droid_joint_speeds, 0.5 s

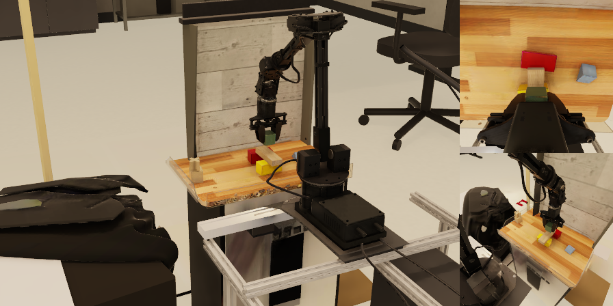R joints -6 7 30 1 53 -6, 280 -27 87, 1 0 -100, -1 -100 0, 27. Camera -925 641 639, 83 -39 -40, -43 -90 0

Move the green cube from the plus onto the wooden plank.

[0.00, 0.05, 0.02, 0.00, -0.07, 0.00, 0.68]
